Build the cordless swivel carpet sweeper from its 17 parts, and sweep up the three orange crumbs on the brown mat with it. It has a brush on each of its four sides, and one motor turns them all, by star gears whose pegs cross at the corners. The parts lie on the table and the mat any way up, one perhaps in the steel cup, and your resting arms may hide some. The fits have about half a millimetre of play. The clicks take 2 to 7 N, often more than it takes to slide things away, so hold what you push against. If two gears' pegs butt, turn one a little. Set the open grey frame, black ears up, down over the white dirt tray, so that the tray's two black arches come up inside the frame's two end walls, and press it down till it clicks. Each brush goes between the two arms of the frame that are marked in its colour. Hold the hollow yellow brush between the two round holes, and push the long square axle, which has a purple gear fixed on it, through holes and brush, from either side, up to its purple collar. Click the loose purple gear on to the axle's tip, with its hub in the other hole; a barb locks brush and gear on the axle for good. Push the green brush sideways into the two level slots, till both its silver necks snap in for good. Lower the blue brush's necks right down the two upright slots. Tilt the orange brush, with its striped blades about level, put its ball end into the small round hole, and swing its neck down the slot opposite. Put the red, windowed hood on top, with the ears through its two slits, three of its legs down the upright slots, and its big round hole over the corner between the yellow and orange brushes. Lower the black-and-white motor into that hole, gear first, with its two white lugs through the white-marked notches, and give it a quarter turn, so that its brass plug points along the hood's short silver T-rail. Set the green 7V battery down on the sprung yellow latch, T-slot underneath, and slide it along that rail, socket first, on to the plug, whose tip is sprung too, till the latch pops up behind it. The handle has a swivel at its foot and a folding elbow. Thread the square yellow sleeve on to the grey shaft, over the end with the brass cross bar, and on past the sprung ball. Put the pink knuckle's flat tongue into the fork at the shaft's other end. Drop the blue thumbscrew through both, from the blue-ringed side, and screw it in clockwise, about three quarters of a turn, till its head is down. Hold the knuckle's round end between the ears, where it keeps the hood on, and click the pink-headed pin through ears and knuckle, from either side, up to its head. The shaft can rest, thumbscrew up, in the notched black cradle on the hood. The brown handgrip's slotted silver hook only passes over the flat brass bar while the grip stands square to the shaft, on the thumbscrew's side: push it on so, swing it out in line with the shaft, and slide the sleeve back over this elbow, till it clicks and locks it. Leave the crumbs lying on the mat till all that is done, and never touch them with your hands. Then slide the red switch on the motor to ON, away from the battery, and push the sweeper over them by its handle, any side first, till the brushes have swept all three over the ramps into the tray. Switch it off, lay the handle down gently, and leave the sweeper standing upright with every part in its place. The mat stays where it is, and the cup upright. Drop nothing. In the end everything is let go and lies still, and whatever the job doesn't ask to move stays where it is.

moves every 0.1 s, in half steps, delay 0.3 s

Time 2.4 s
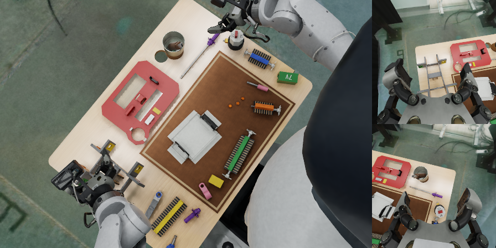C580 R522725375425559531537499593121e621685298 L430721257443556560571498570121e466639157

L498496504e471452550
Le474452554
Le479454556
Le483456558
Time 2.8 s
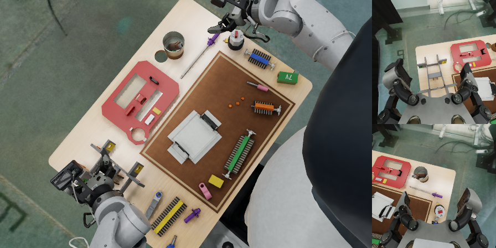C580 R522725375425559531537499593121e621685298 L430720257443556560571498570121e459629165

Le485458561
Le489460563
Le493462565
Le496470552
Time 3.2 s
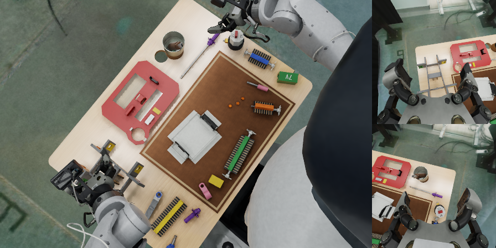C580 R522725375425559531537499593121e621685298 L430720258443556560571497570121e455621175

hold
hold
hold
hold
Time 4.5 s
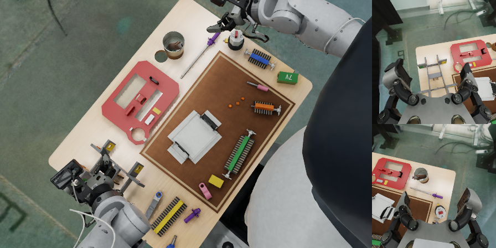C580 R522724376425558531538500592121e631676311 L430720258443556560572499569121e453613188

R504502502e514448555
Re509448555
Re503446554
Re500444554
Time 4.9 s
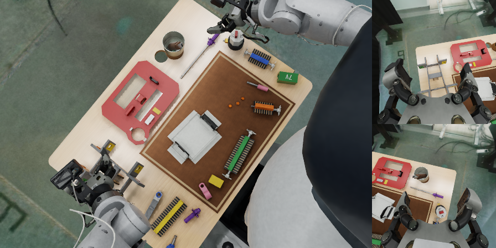C580 R522725375425559531538500593121e635667322 L430720258443556560572499569121e453613188

R503500503e493444552
R503498503e489444550
R501498504e483442549
R501496504e479442548
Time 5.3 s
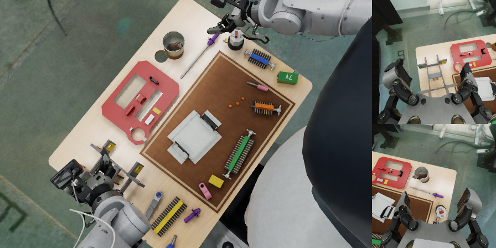C580 R522725375425559530538500593121e636657332 L430720258443556560572499569121e453613188

R501496507e474442544
R501494507e470442542
R500492510e466446538
R499490511e465448533
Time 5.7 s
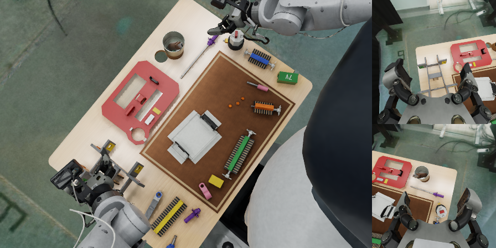C580 R522726374425559530538500593121e632646341 L430720258443556560572499569121e453613188

R496488511e463452530
R493488511e457450530
R491488508e450450528
R491488508e446450526
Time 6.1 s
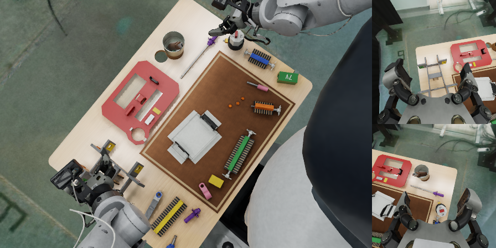C580 R523726374426560530537500593121e627637348 L430720258443556560572499569121e453613188

R492490506e442452521
R493492503e440454518
R493494501e437458515
R493494501e441464509
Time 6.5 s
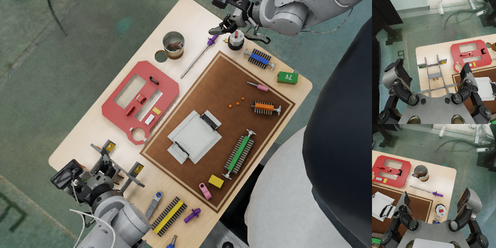C580 R523726375426559531538500592121e616626354 L430720258443556560572499569121e453613188

R494496499
R497498500
hold
hold
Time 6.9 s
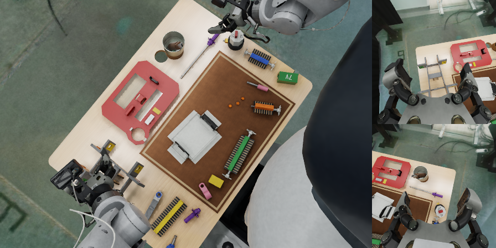C580 R523725375426559531538499592121e606619356 L430720258443556560572499569121e453613188

hold
hold
L498530491492496491460
L496560483485494481460
L499550486487496487460
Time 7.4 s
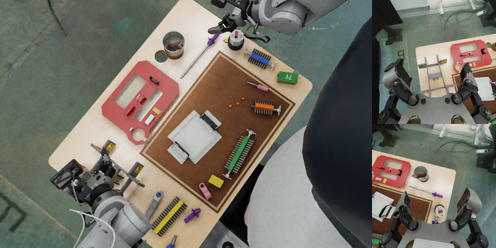C580 R523725375425559531537499593121e605618357 L430720258443556560572499569121e453613188

L498550488487494487460
L500566484485492481460
L498550488489494486463
L499550486486494486479
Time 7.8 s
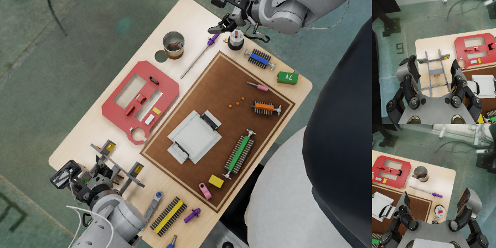C580 R523725375425559531537499593121e605618357 L429729255447566553569498572070e453615191

L500564484483494483492
L500550490489496486500
L500548487489494486500
L499552486487494484500
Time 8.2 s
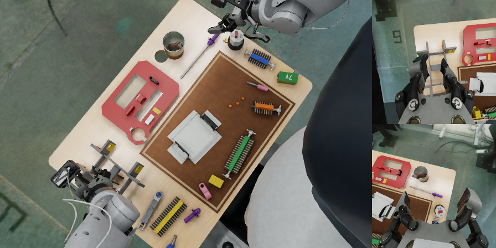C580 R523725375425559531537499593121e605618357 L429741252453577543565498576027e454619195

L500550487487494487500
L499530493492496493500
L502524496495498494500
L502528493494498492500
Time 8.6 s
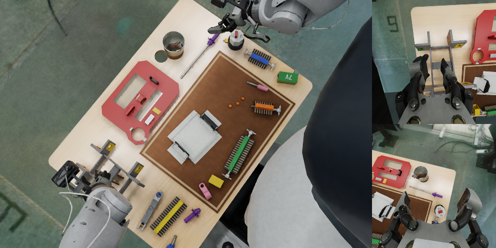C580 R523725375425559531537499593121e605618357 L428751249460585534562498579027e454623199

L502526493494498492500
L502522496495498494500
L502518496495498494500
L503518497496498495500
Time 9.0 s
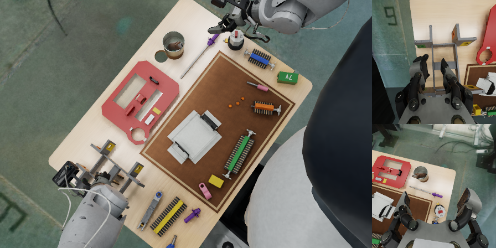C580 R523725375425559531537499593121e605618357 L428756247464589529560499580027e455626201

L502516496496498495500
L503516495496498495500
L502514496497498497500
L504510499
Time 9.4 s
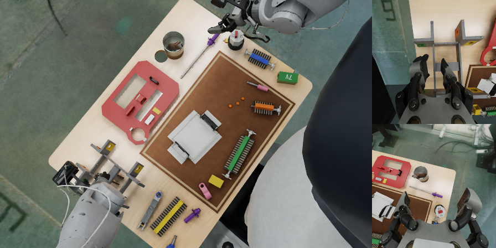C580 R523725375425559531537499593121e605618357 L428759246466591525559499581027e456628203

L504504499
L503502500
L503502500
hold
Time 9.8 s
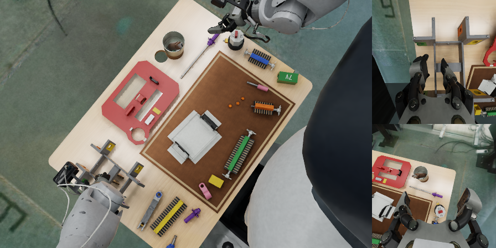C580 R523725375425559531537499593121e605618357 L428761246468592524558500581027e457630203

L506502501
L506502501
hold
hold
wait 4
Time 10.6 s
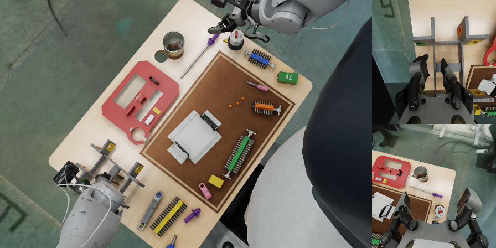C580 R523725375425559531537499593121e605618357 L428761246468592524558499581027e457630203

L494516505
L486526509
L486528509
L489518506
L494516505
L494516505
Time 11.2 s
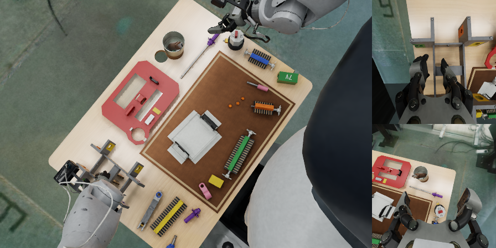C580 R523725375425559531537499593121e605618357 L427765247468592524558499581027e458633205

L494516502
L494514502
L494512502
L494514505
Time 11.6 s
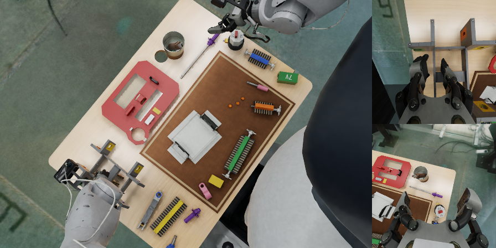C580 R523725375425559531537499593121e605618357 L425768248468592524558499581027e460637207

L495510504
L498504501502500499473
L500500500502500499473
L496500498500500500485
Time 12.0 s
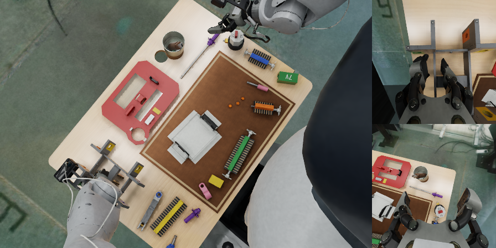C580 R523725375425559531537499593121e605618357 L424771249468592524558499581027e461640207

hold
hold
hold
hold
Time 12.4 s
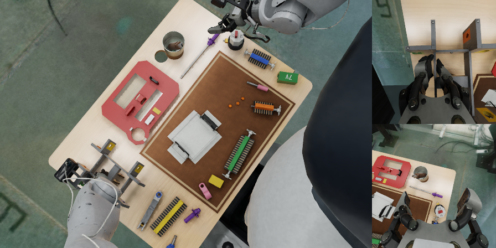C580 R523725375425559531537499593121e605618357 L425771249469592524558498581005e461641208

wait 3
L504478499
L509458498
L505444503
L505444503
L503466503
L498486504
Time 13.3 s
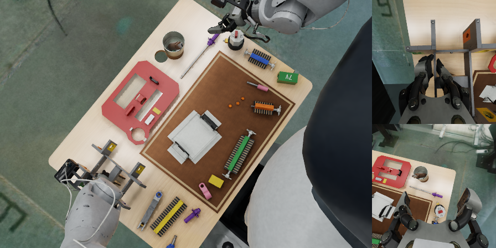C580 R523725375425559531537499593121e605618357 L426767248469592524558499581005e459636206

L497496503
L497496503
L497496503
L498498501
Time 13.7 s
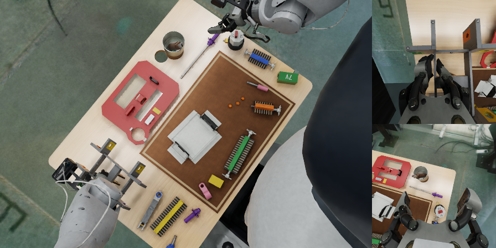C580 R523725375425559531537499593121e605618357 L427762248469592524558499581005e457631205

hold
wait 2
R496500470502490506460 L521494506501492489496
R494498438503480513460 L541488516502486477496
R501506438500482510460 L538486521504490479496
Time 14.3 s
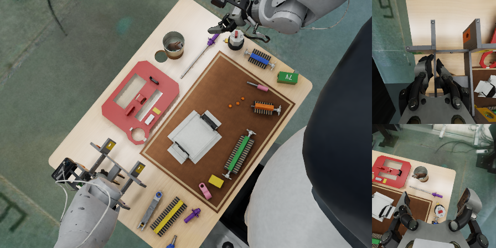C580 R523725375425559531537499593121e605618357 L427761249469592524558499581005e457630205

R504508438502482509465 L536486522504490479496
R499504429503478513477 L545486520504486476496
R501508438503482510489 L538486521505488481496
R501508438502482509500 L539486520504490479496
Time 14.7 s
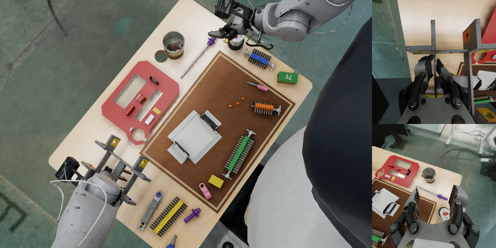C580 R521724367419553524528499596078e604620357 L433760250477595523553492585005e456629204

R496504428503478513500 L548486521504486476496
R499504439503482510500 L539486523505488481496
R501506440503480510500 L539486520504490479496
R496502431503478513500 L545486520503488475496
